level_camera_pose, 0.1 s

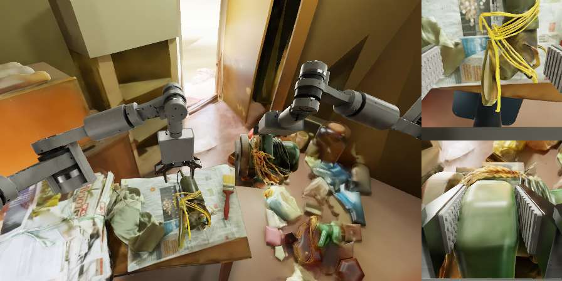R 211 428 556, 7 73 68, 100 -1 -9, 37. L -89 541 442, -3 100 4, 97 2 23, 78. Base. Camera 783, 2 64 77, 100 -3 0
R553607389507573568600499491037 L478635361497600504597502523078 B500500500

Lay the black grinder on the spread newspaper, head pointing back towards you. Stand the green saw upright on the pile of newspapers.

R553607389507573568600499491000 L477635361497600504597502524081
